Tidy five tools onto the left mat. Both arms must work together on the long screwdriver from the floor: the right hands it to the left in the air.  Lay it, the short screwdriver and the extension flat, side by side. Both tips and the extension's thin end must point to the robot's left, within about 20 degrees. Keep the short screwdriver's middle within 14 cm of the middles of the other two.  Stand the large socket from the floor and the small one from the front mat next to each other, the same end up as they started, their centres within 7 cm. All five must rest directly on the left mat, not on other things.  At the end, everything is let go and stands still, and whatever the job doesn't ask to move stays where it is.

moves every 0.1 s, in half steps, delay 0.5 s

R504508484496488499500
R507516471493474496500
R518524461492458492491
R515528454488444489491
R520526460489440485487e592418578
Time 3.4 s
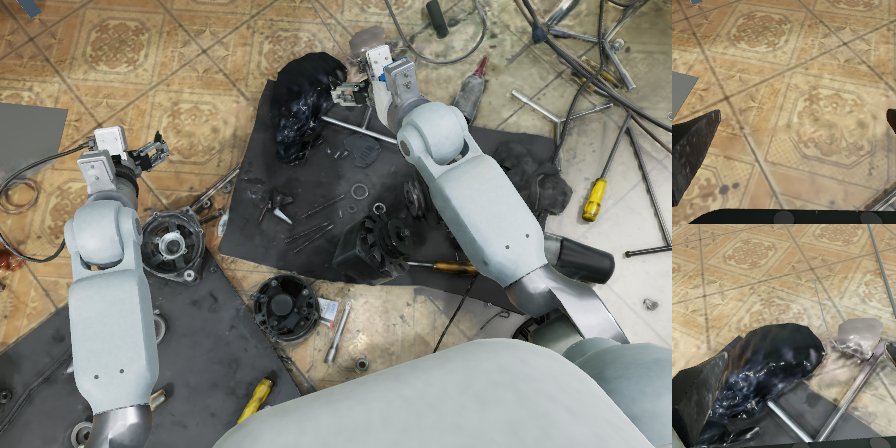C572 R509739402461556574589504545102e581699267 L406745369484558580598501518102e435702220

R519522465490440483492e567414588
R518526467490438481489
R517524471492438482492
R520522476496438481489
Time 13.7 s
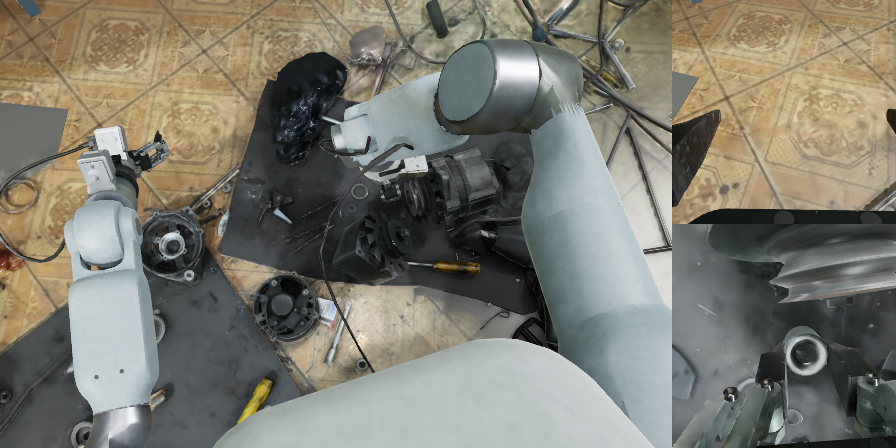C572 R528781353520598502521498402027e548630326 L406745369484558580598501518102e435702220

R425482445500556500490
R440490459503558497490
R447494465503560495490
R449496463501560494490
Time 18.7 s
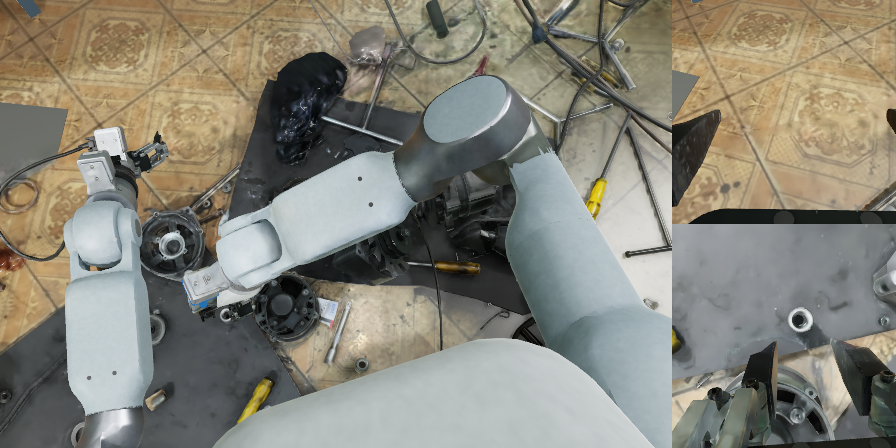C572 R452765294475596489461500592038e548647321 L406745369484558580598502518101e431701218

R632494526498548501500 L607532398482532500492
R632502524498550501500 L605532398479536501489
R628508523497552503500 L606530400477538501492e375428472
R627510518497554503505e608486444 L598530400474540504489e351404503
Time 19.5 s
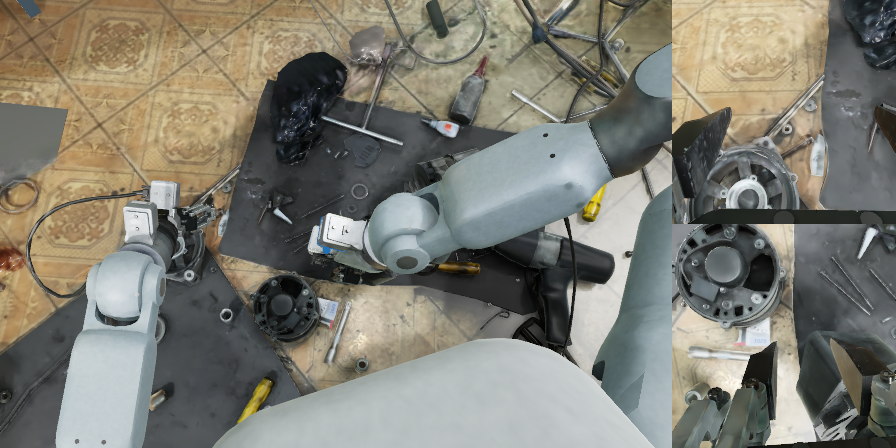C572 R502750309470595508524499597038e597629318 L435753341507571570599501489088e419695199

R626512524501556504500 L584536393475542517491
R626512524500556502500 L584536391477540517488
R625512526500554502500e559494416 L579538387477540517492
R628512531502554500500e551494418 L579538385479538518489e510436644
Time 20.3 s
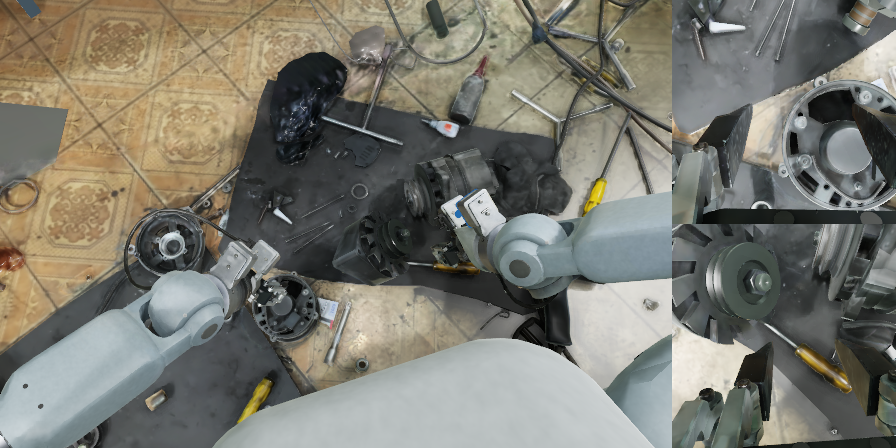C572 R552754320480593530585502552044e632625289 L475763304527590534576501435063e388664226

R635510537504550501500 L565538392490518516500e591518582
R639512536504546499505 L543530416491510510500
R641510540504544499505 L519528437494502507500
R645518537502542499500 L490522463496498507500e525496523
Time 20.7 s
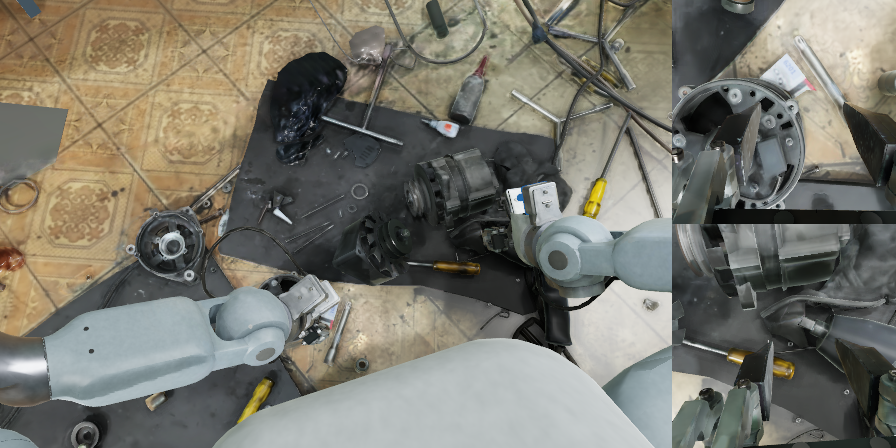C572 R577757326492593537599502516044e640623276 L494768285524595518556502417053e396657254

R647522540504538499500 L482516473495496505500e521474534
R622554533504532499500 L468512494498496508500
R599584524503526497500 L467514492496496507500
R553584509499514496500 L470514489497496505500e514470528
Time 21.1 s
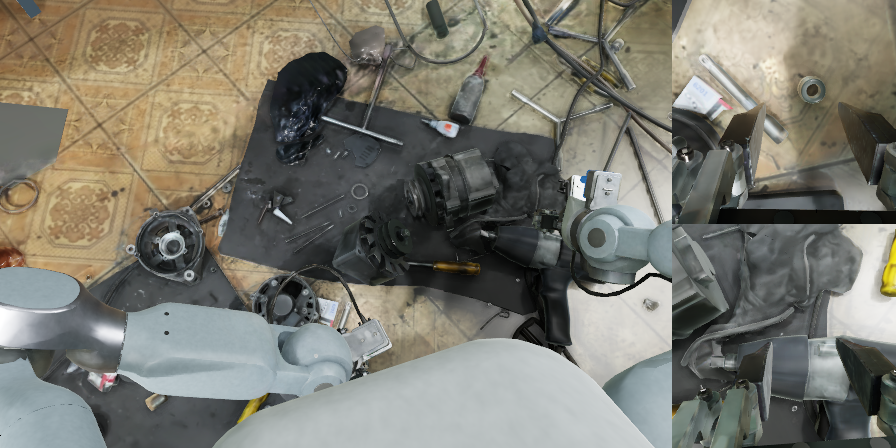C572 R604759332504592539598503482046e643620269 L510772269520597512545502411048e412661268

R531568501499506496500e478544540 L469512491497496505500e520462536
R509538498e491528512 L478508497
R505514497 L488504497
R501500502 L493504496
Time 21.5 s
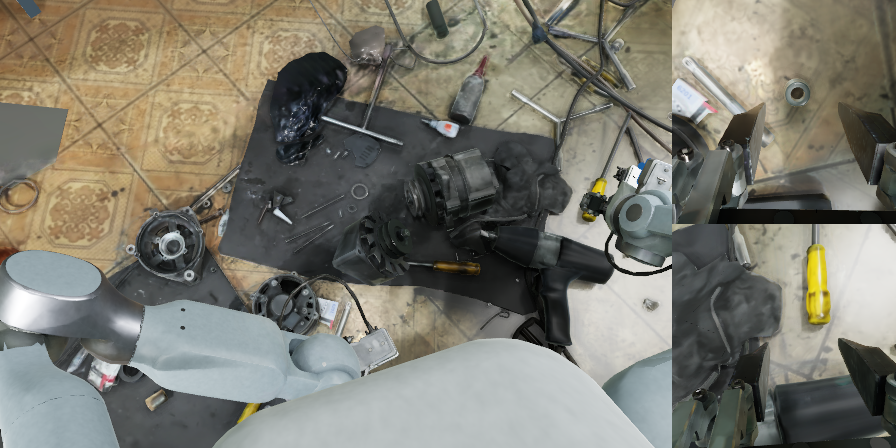C572 R628767339514591539590505458048e642622271 L512773266520597511545501410048e416659273

L495502497
hold
hold
hold
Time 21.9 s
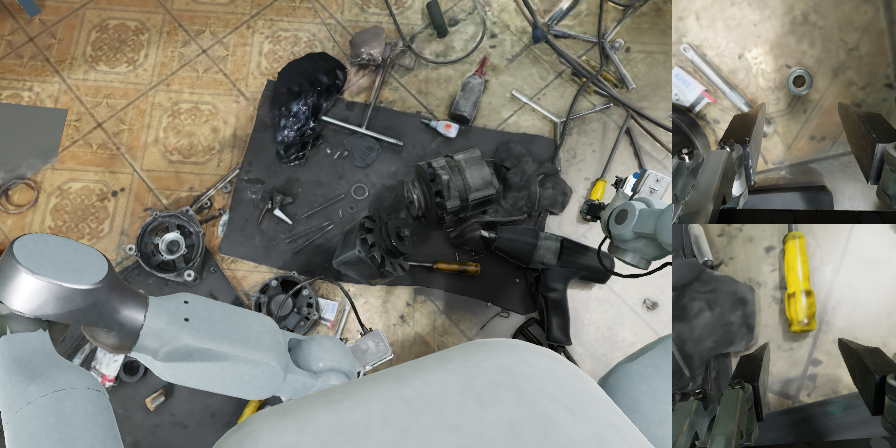C572 R633778339517591538589502454048e638628280 L510774265518598511545501411048e418655276

hold
hold
hold
L506522501
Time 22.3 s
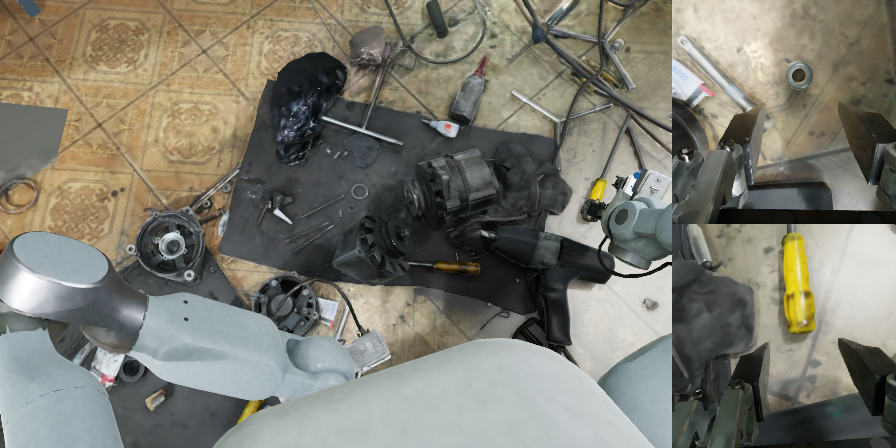C572 R633778340517591538589503454048e638629279 L509774265518598510546501411048e418655276

L512544503
L513570505
L513582505e542542498
L507572506
L503554505
L503540505
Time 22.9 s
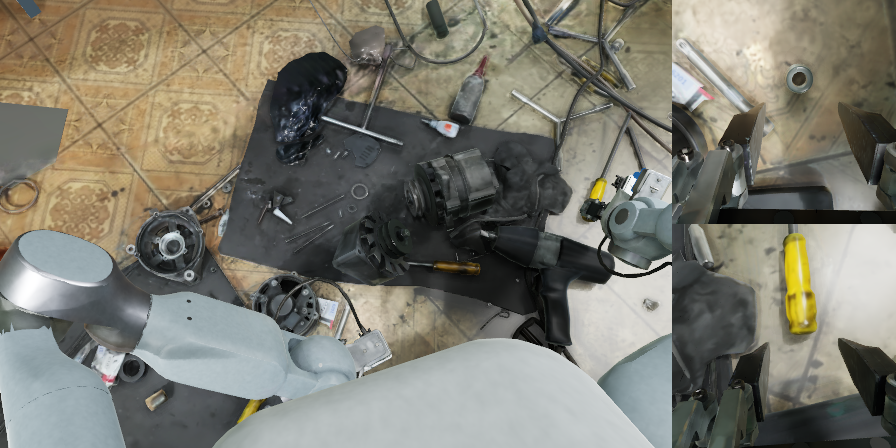C572 R633778340517591538589503454048e638629279 L510777265518598510546501411048e420656277

L505534503
L502522500
L500510500e498512491
Le496508493
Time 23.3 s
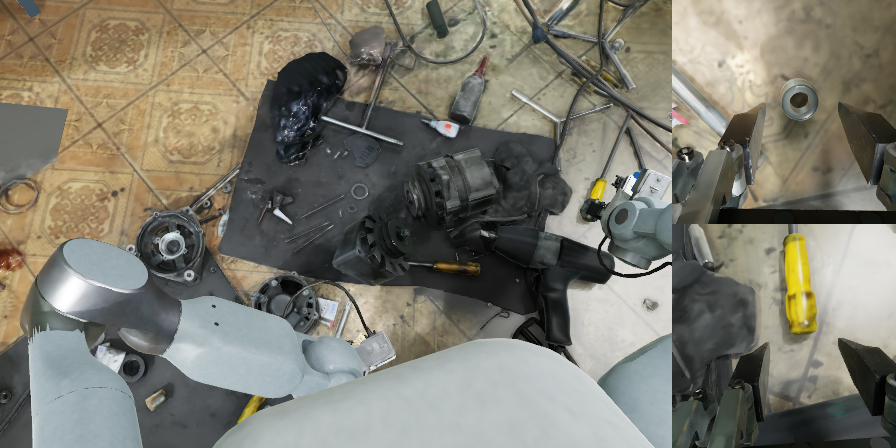C572 R633778340517591538589503454048e638629279 L512790266518598510546501411048e427662276

hold
hold
hold
L498500500500500502460
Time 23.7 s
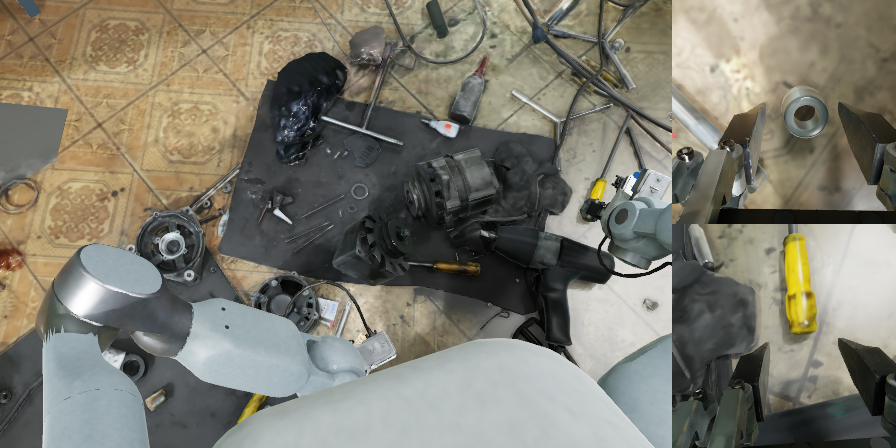C572 R633778340517591538589503454048e638629279 L513795267518598510546501411048e429665276

L498500500500500500460
L500500500500500500462
L500500498500500500471
L500500498500500500471
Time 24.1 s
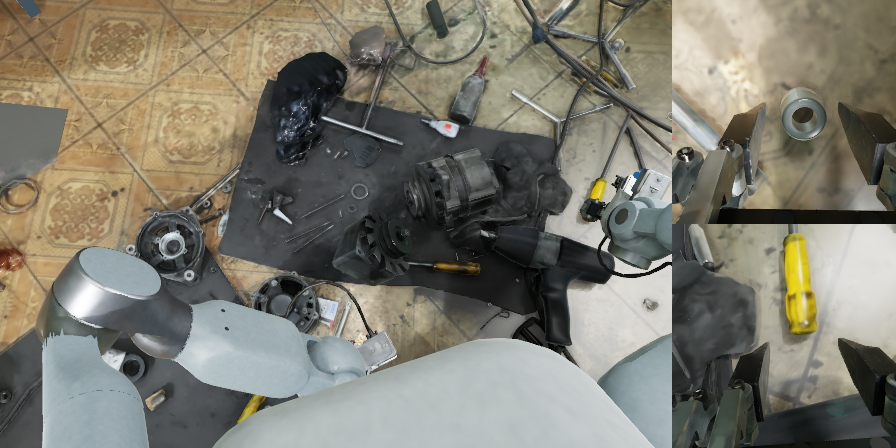C572 R633778340517591538589503454048e638629279 L513795267518598510546501411048e429666275

L500500498500500500471
L493472502
L486444507
L473402520
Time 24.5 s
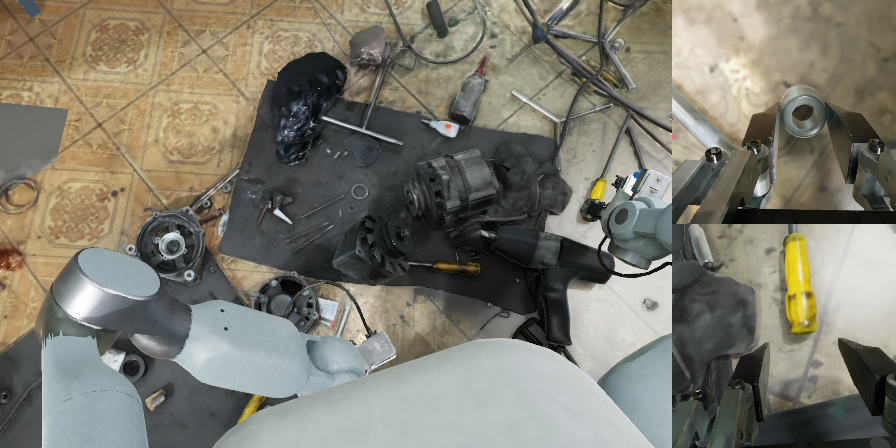C572 R633778340517591538589503454048e638629279 L513795267518598510546501411030e428666275

L465374525
L438376534
L416392541
L383426550e426360492
L370448551e438360485
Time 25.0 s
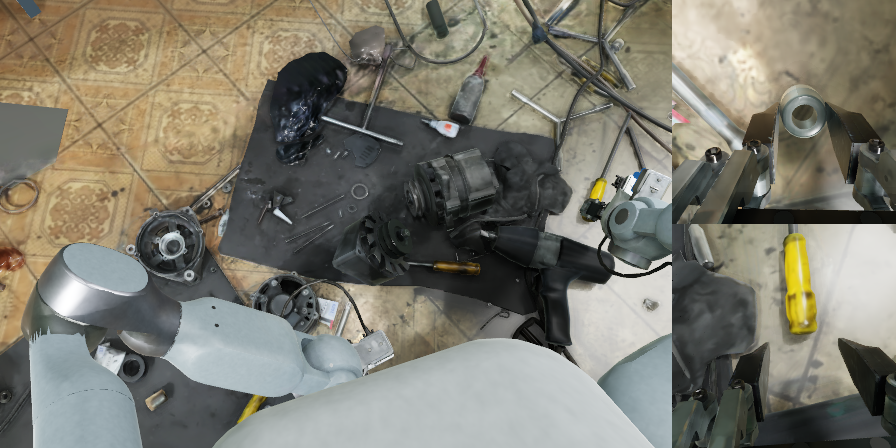C572 R633778340517591538589503454048e638629279 L510788267517598509546501411030e424661276

L355472555
L352488557
L353496553
L351498556
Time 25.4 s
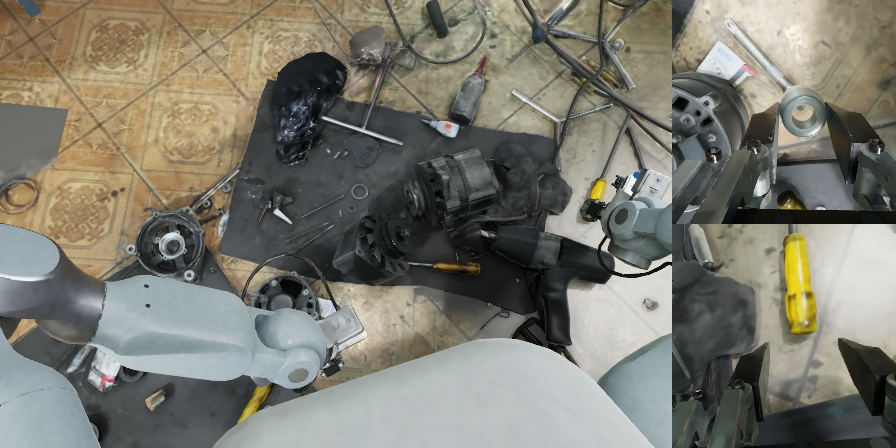C572 R633778340517591538589503454048e638629279 L497767273518598509546500411030e409642275

L350508558e467454459
L350516558
L375552548
L402582538
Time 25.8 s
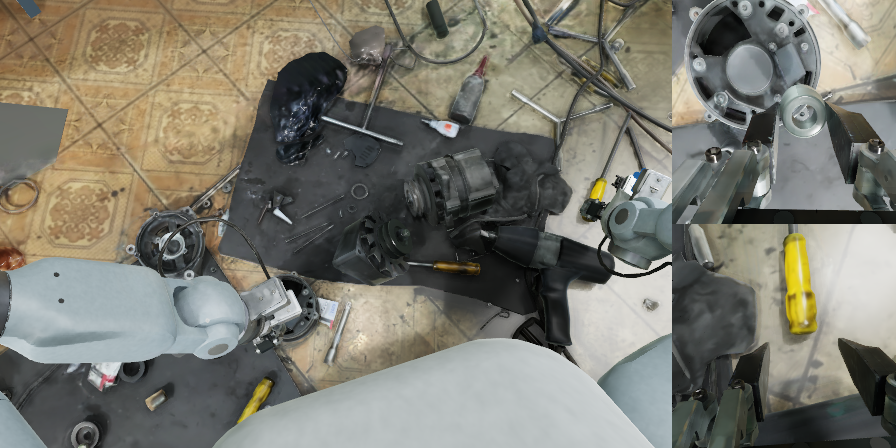C572 R633778340517591538589503454048e638629279 L470762282519598509545500411030e397620269

L449584514
L476570505e505560505
L497536503e500538498
L501512502
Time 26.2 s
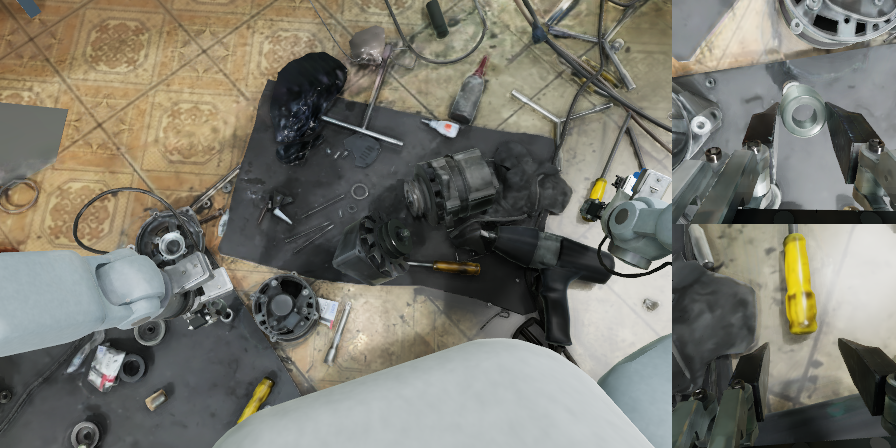C572 R633778340517591538589503454048e638629279 L443765292519598510545500411030e390614261

L497500505
L497500503
hold
hold
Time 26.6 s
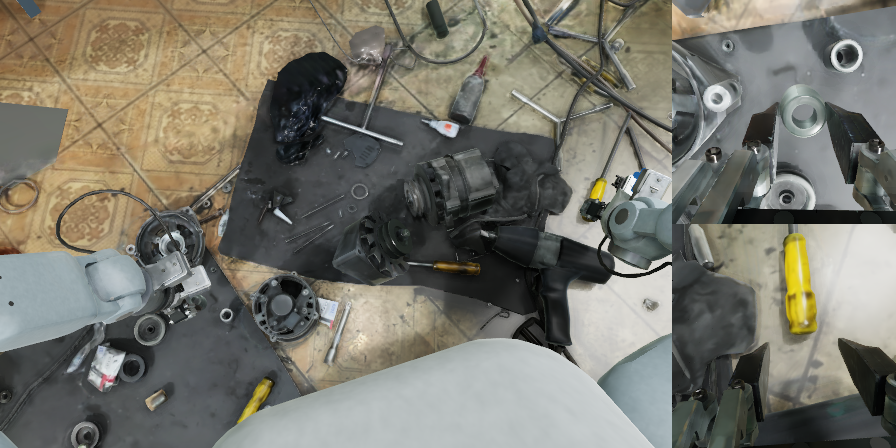C572 R633778340517591538589503454048e638629279 L434779295518598510546501411030e391623263

hold
L500528502
L500558500
L500562498
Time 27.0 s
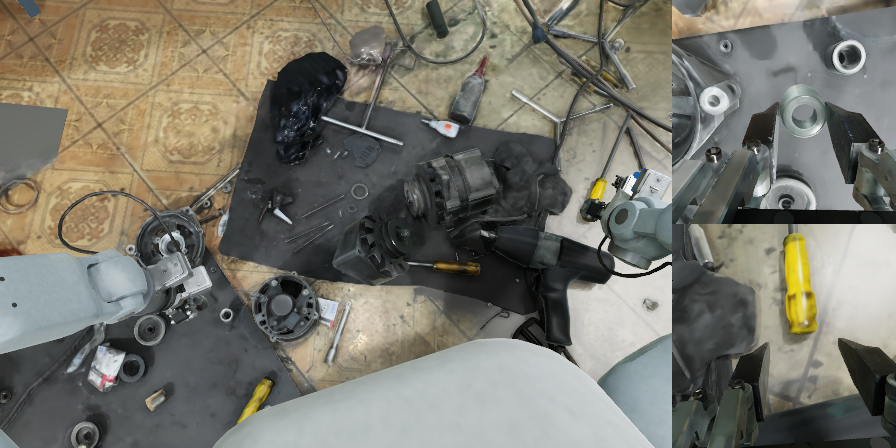C572 R633778340517591538589503454048e638629279 L434780295518598510546501411030e391625263

L500548500
L501526504
L501514502
L503508503500500500514
L503506503500500500513
L503502503500500500512e497506495
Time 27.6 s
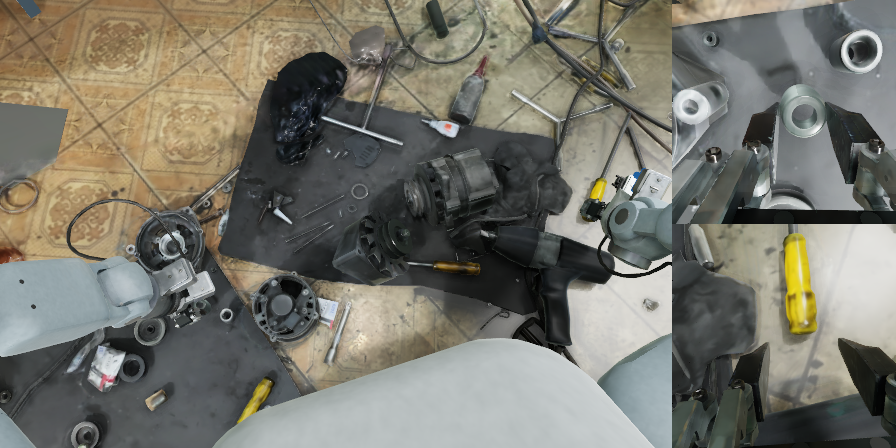C572 R633778340517591538589503454048e638629279 L433789295518598510546501411030e393631264

L502500500500500500505
L502500500
hold
hold
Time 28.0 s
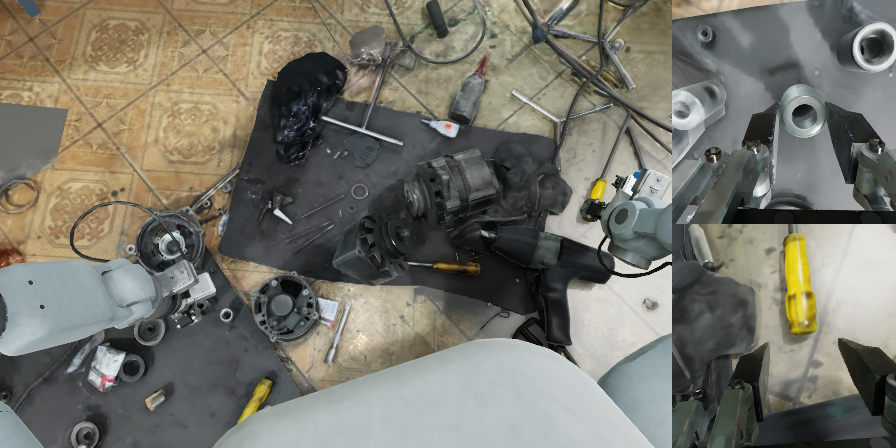C572 R633778340517591538589503454048e638629279 L433792295517598510546501411034e394634265

R510516511 L502474499
R520534521500496500500 L504444501
R524560528500494500500 L523406514503504495500
R526576529498494500500 L544384523507508489500
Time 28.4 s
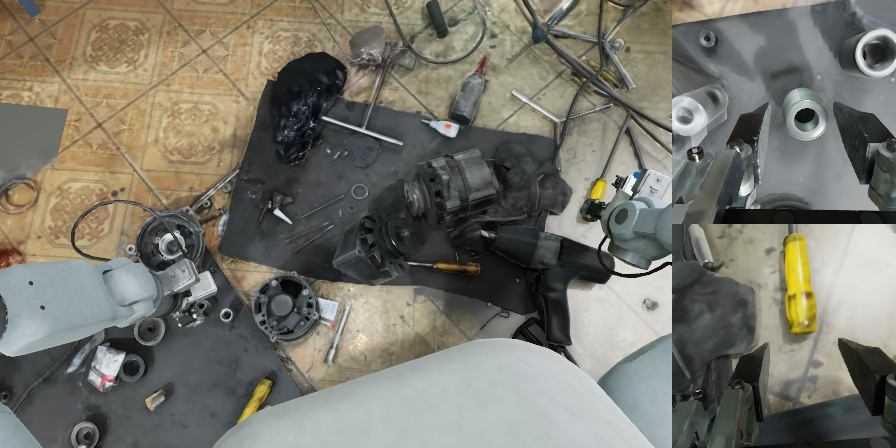C572 R633778340517591538589503454048e637629280 L434792296517598510546501411042e394634264

R523568522 L563376530509516480500e467432459
R522552518 L573380532512522474500e466444453
R516538512 L579386540514522468500
R507532512 L585388541513524464500
R504518507 L580392544512524466505
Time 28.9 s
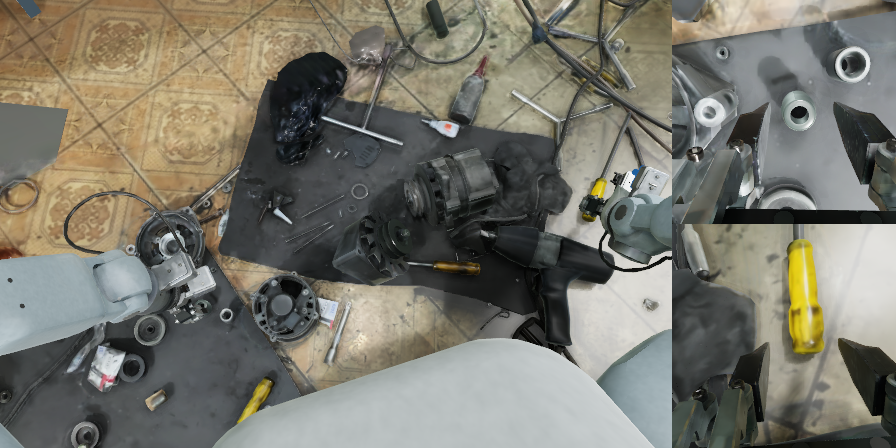C572 R636786345515591539590504456048e634634284 L436779297520597510545501411042e391626262

R502508500 L582396544509522469505
L579400546508518475505
R497502497 L577404547507516479500e503496503
R497502497 L561426535505510487500e501498502
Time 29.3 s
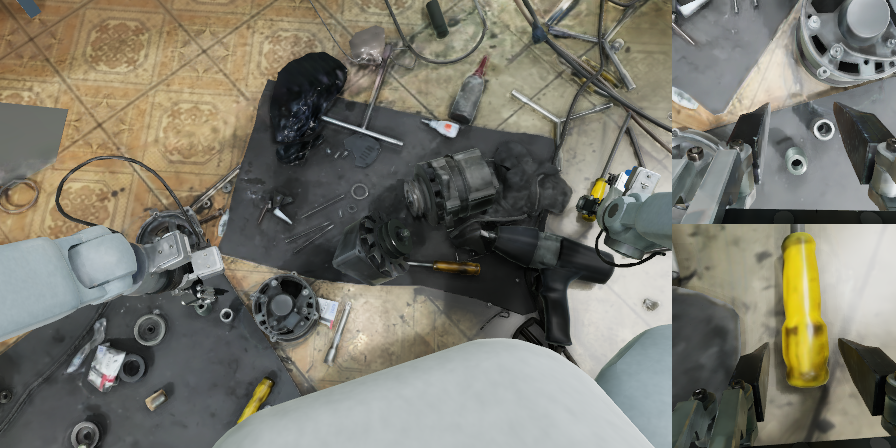C572 R639796349515591539590503457048e628643290 L451757302540591513530500405042e386615255

R496502499 L544446529503502495500
R496502499 L522476510
L513486505
hold
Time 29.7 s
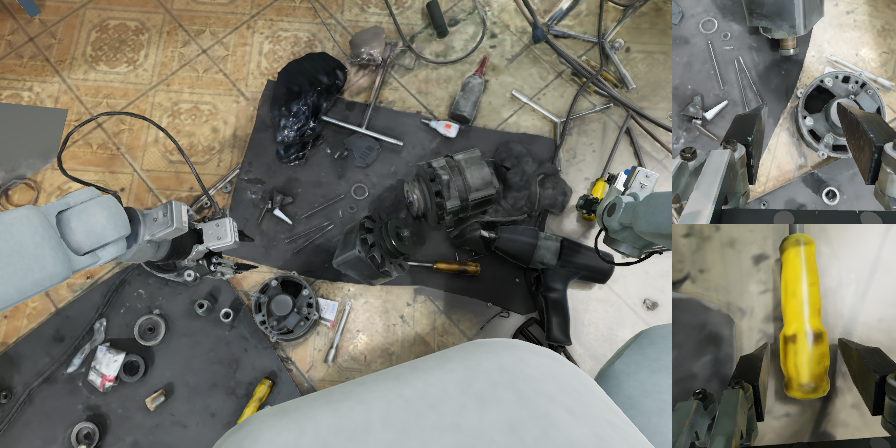C572 R640797349516591539590503457048e627644290 L468737310559580509516500401046e386610254

hold
hold
hold
R500500498500500500460
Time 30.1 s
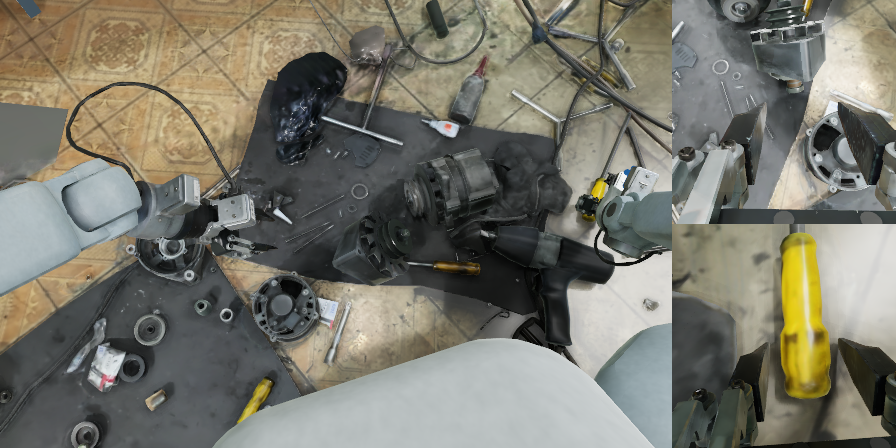C572 R640797349515591539590503457048e627644290 L475728314563577509514501401047e386609255

R500500498500500500460
R500500500500500500462
R502500500500500500473
R502500500500500500472
R502500500500500500472
R498470500
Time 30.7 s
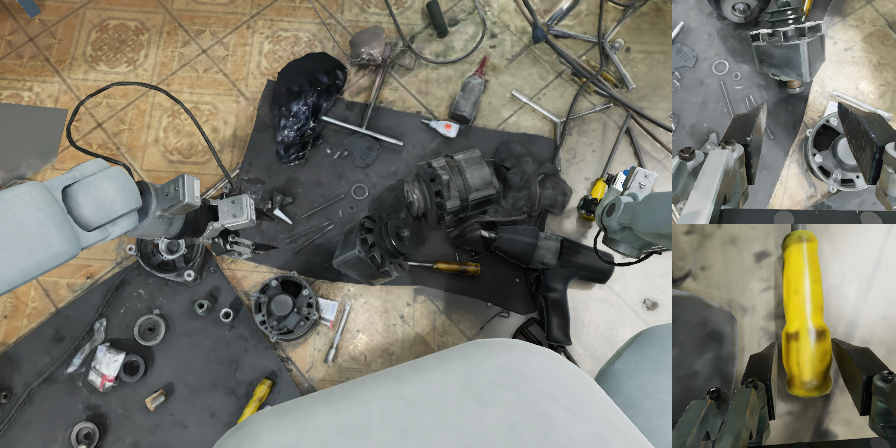C572 R639798349515591539590503457033e627644290 L475728314563577509514501401047e386609255

R492440498
R485396501502496500490
R473370500502490500490
R442368494501476502490
R410380491503464505490
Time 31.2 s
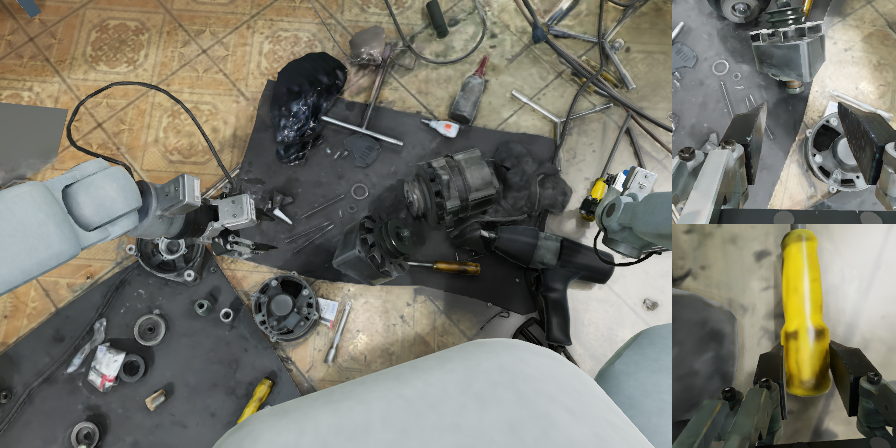C572 R639797349515591538590503457028e628643289 L475728314563577509514501401047e386609255

R380408485503456505490
R372426484503452503490
R365450480501448504490
R371462479501446502490
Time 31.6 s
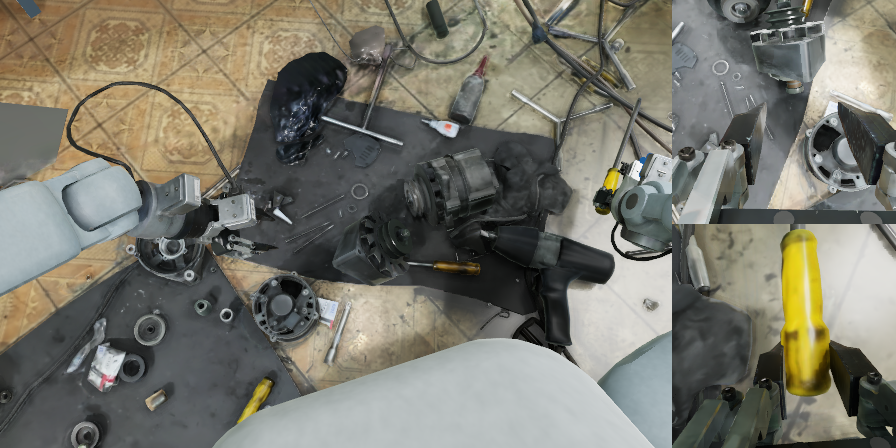C572 R638777347515591539593501463028e637629280 L475728314563577509514501401047e386609255

R376472478501444502490
R376476478501444502490
R381478480500444502490
R379478481500442502490
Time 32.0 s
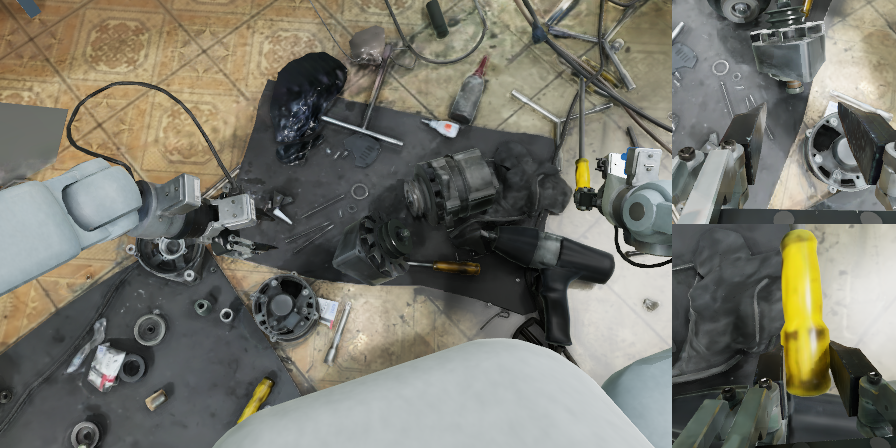C572 R616760343500591541600502495028e643620268 L475728314563577509514501401047e386609255

R381478483501440502490
R381478482501440502490
R383478482501442502490
R381476483501442502490
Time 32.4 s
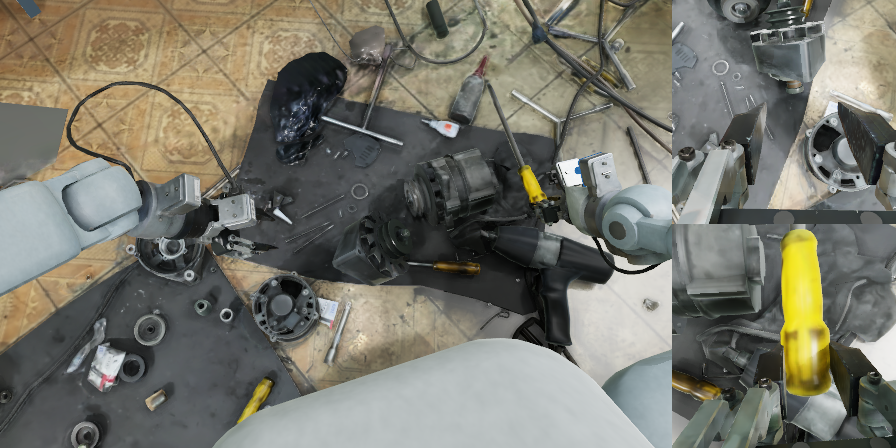C572 R595756339486591539595502530028e644619266 L475728314563577509514501401047e386609255

R379478483501442502490e480530540
R379476481501442502490e477536546
R374478476501444502490
R372480475501446502490
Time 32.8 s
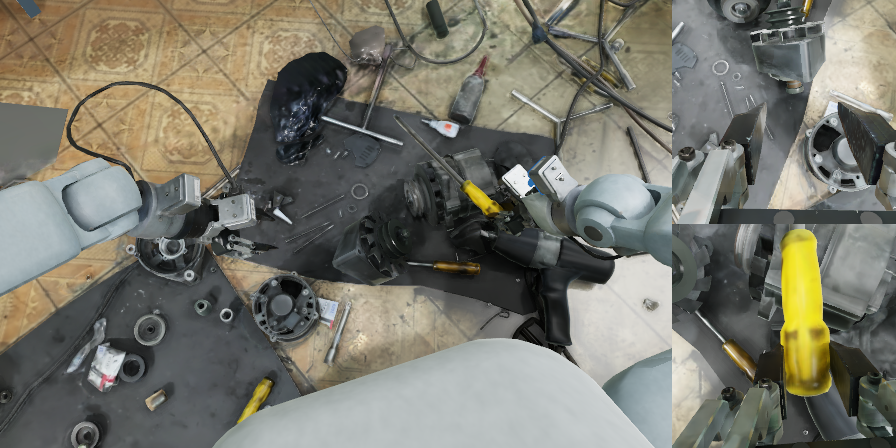C572 R569753333469591527570503571028e642621271 L475728314563577509514501401047e386609255

R364476477501448502490
R365474480501452502490
R365474482501458502490
R370476483502466500490
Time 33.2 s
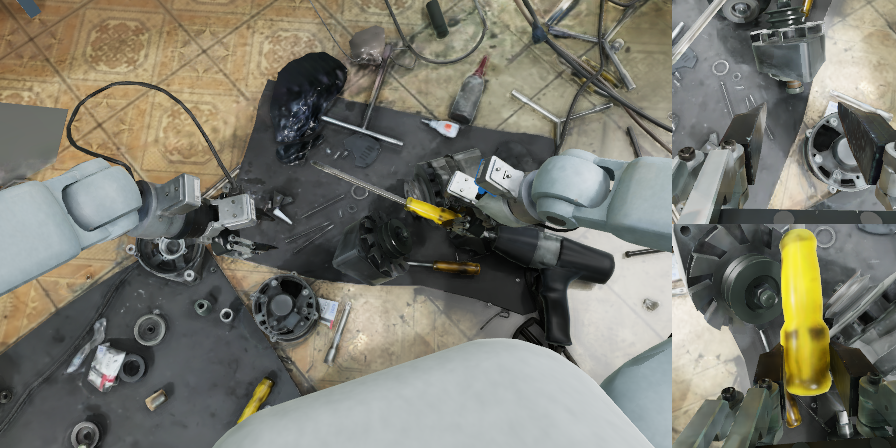C572 R546749328461591512535503593028e637627281 L475728314563577509514501401047e386609255

R400480488502480500490
R426484492502490500490
R465492500
R485494504e489490512
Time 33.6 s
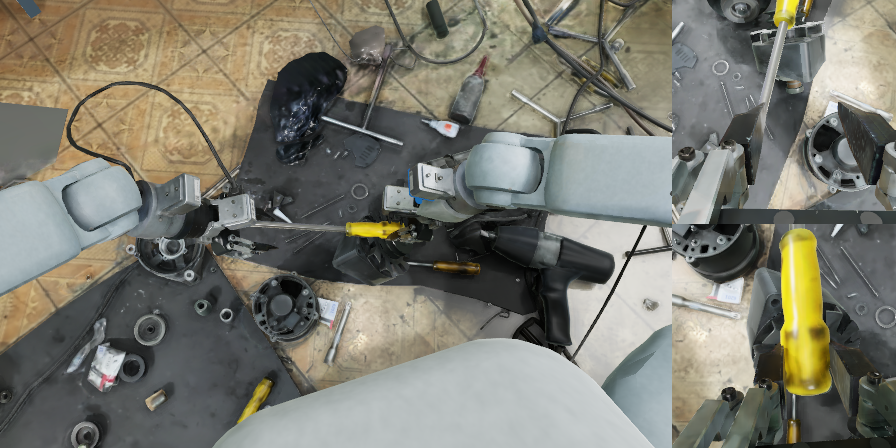C572 R519746322458591496500504600028e626633296 L475728314563577509514501401047e386609255

R498496508e497486505
R499496506
R497496503
R497496503
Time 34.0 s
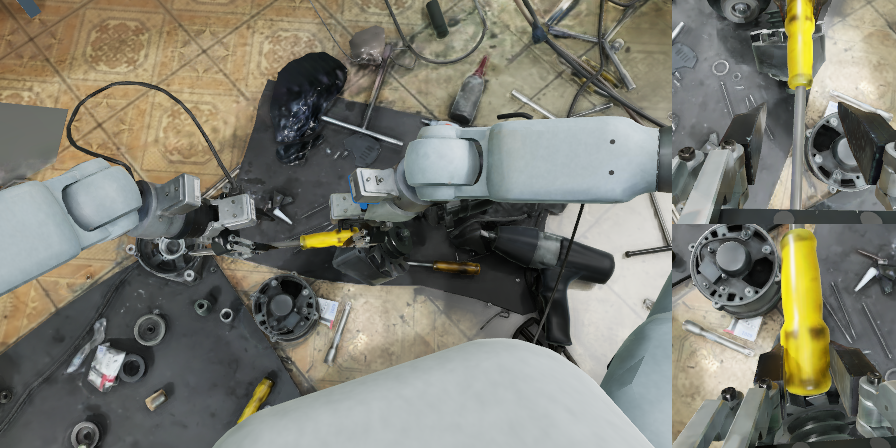C572 R501743318460591491487504599028e613636307 L475728314563577509514501401047e386609255

R497498503
R498498501
hold
hold
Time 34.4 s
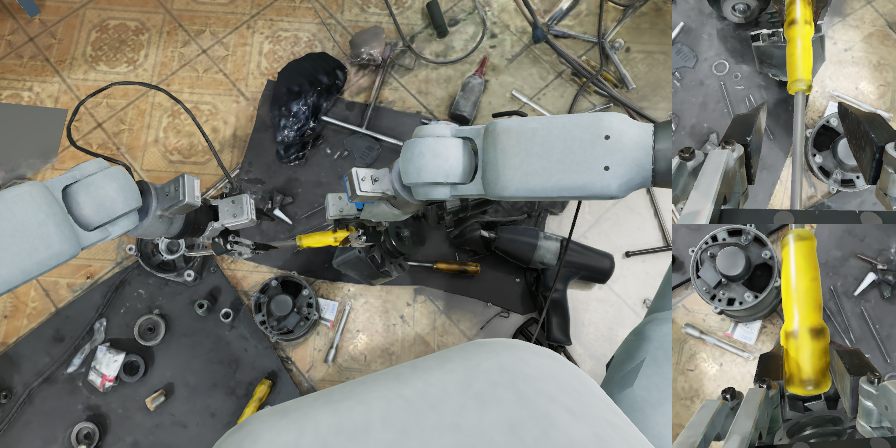C572 R501743319460591491487504599028e612635309 L475728314563577509514501401047e386609255

hold
hold
L520526503
L540550506
L551564502
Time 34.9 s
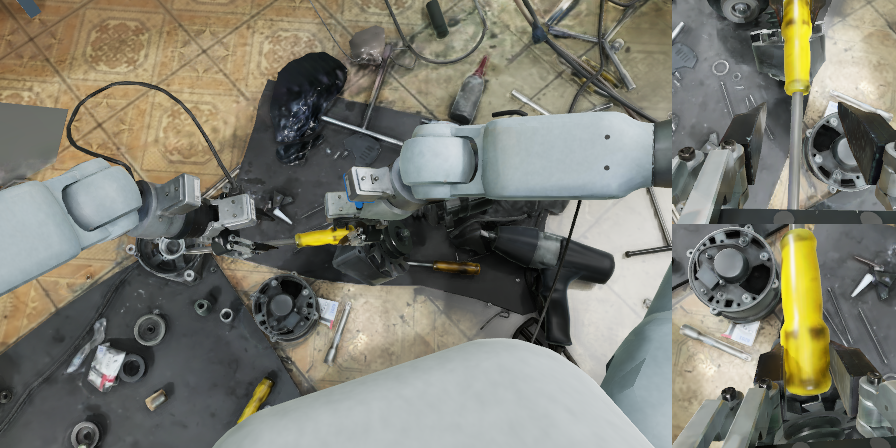C572 R500742319459591492487503599028e612635309 L475728314563577509514501401047e387610256

L550566506
L540552506
L528540503e514540518
L512520503500500500460e503526503
L503508503500500500460
L499502504500500500462
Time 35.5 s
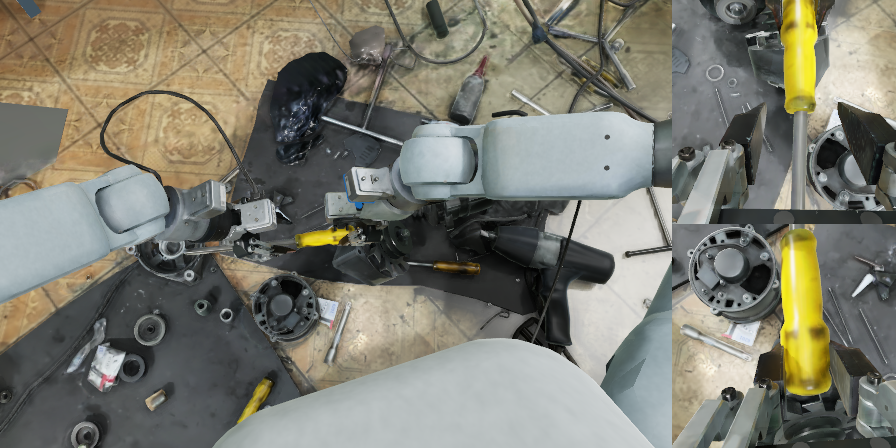C572 R500742319459591492487503599028e612635309 L482735315563577509513501401047e390614261

L498502501500500500475
L498502501500500500475
L498502501500500500475
hold
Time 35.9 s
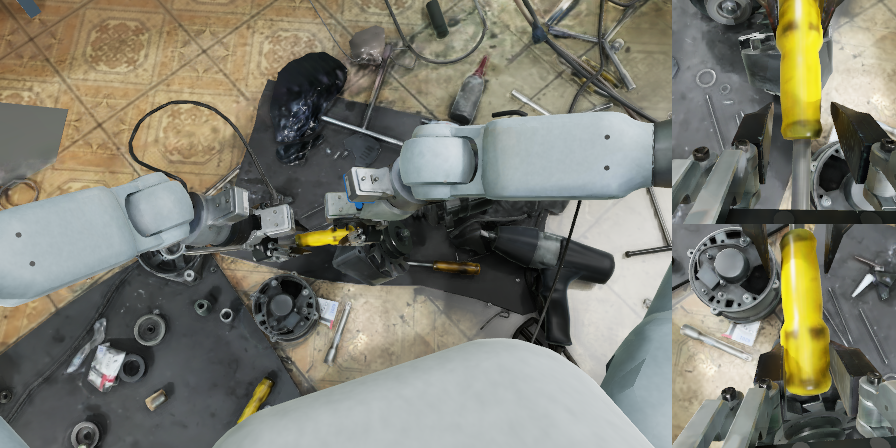C572 R500742319459591492487503599028e612635309 L488743316563577509513501401032e394621266

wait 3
R502498500500500500522
R502496500500500500522
R502494500500500500530
R503496503500502500517e496476507 L505498497
R516474504500502500509e510458500 L505498497
R529452507 L503498497
